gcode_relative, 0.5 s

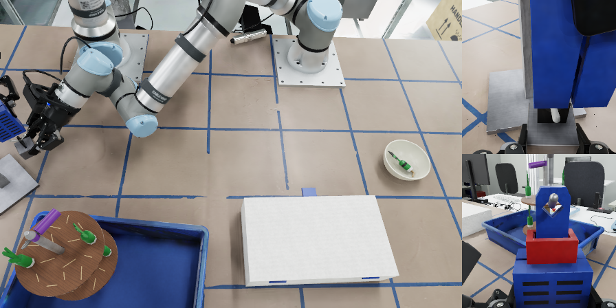R 434 -502 196, 77 57 -28, 59 -80 -1, 63. L 429 -492 73, 50 -68 -54, -80 -60 0, 45. Camera 878 10 813, -50 6 -86, 2 100 6

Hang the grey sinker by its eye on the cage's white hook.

T1 G91 G1 X0.0 Y0.0 Z0.0 A0.0 B0.0 C0.0 S23.0
T2 G91 G1 X0.3 Y0.1 Z0.0 A0.0 B0.0 C0.0 S64.3
